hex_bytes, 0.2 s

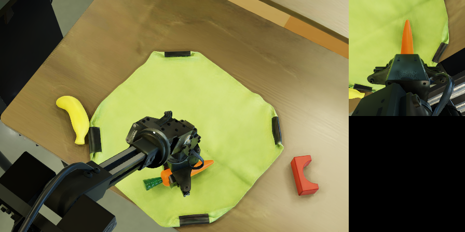R -1 804 250, -1 100 -3, 39 -2 -92, 23. Camera 846, 0 92 40, 100 0 0

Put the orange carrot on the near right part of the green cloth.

7FE81183B7FB7F8803B66
